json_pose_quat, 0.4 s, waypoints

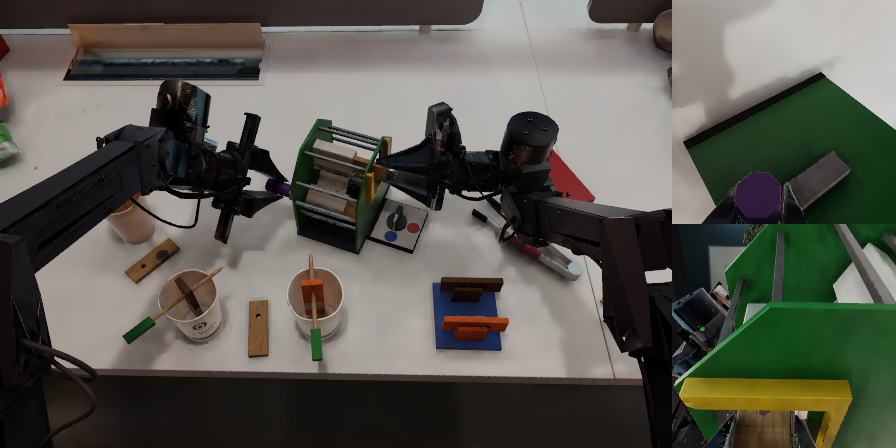R 506 -20 121, 2 100 0, -1 0 -100, 26. L 504 129 84, 37 -58 -72, 74 -28 61, 18. Camera 8 8 711, 57 5 -82, 4 -100 -4
{"right": {"position": [0.506, -0.020, 0.121], "rotation": [0.708, -0.706, 0.010, -0.006], "gripper": 0.026}, "left": {"position": [0.504, 0.129, 0.084], "rotation": [0.372, 0.800, 0.470, 0.013], "gripper": 0.018}}

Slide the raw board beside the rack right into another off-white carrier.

{"right": {"position": [0.507, -0.021, 0.121], "gripper": 0.041}, "left": {"gripper": 0.005}}
